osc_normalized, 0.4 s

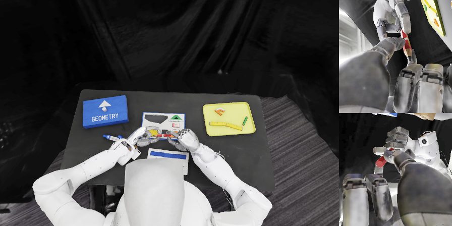R 427 -21 145, 41 85 -32, -58 -3 -81, 12, tips -40 -86 194, -40 -103 194, -22 -77 99, -3 -78 93, 16 -85 82. L 429 22 145, -2 -97 -23, 98 2 -19, 14, tips -45 80 194, -46 102 193, -28 75 100, -8 77 94, 9 86 86. Camera 78 -28 1154, 43 -1 -90, -1 -100 0

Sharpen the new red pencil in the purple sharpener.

[0.001, -0.003, -0.001, 0.000, 0.000, 0.000, 0.98, 0.000, 0.000, 0.000, 0.000, 0.000, 0.000, 0.000, 0.000, 0.000, 0.000, 0.000, 0.000, 0.000, 0.000, 0.000, 0.000, 0.034, 0.007, 0.004, -0.001, 0.000, 0.49, -0.012, -0.023, 0.011, -0.007, 0.022, 0.009, 0.000, 0.000, 0.000, 0.000, 0.000, 0.000, 0.000, 0.000, 0.000]
